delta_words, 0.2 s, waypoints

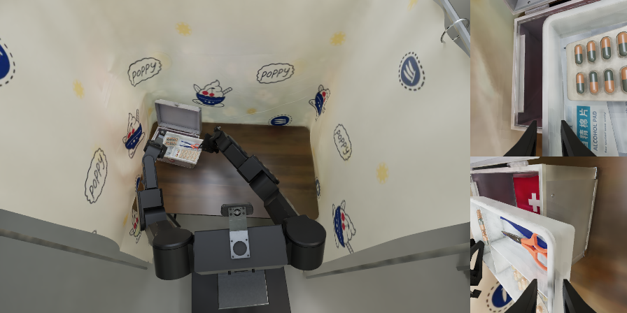R -180 1138 672, -70 71 12, 68 71 -19, 21. L -418 1139 678, -20 77 61, 88 41 -24, 21. Camera 1296, 0 88 48, 100 0 0

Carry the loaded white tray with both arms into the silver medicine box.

R right 15 up 15 near 5 tipaway 1 open 23 L right 10 up 20 tipaway 1 cw 1 tipright 1 open 1
